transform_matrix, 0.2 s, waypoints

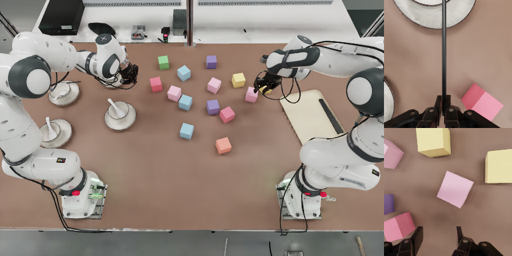R 477 -376 146, -4 27 -96, 13 -95 -28, 50. L 560 320 124, 15 -13 -98, 79 -59 19, 5. Camera -242 -7 1119, 45 0 -89, 0 -100 0
right matrix: 0.991 0.131 -0.035 0.477 0.136 -0.952 0.273 -0.376 0.002 -0.276 -0.961 0.146; gripper: 0.050
left matrix: 0.599 0.787 0.149 0.560 0.801 -0.585 -0.125 0.320 -0.011 0.195 -0.981 0.124; gripper: 0.005

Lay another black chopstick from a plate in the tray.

right matrix: 0.991 0.126 -0.046 0.487 0.134 -0.942 0.309 -0.316 -0.004 -0.312 -0.950 0.146
left matrix: 0.727 0.665 0.170 0.530 0.687 -0.703 -0.184 0.260 -0.003 0.251 -0.968 0.134; gripper: 0.000
